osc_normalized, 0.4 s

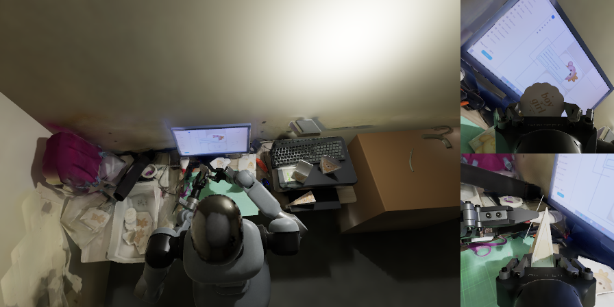R 476 88 76, 43 71 -55, 85 -52 0, 34. L 465 105 145, 94 -35 0, -24 -64 73, 77. Camera -128 -37 1439, 47 -1 -88, -7 -100 -2

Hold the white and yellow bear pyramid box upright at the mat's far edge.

[-0.016, 0.011, 0.002, 0.002, 0.001, -0.003, 0.43, 0.069, -0.040, -0.017, 0.000, 0.000, 0.000, -0.41]
